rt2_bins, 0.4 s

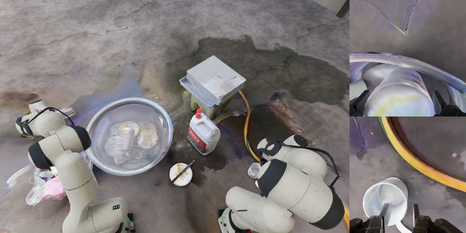R 271 -549 114, 1 6 -100, -12 -99 -6, 36. L 423 712 100, -45 -10 -89, 56 -81 -19, 88. Camera -110 9 1282, 55 -2 -84, -4 -100 0

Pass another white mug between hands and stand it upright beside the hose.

0 128 128 128 128 128 128 149 128 128 128 128 128 128 0
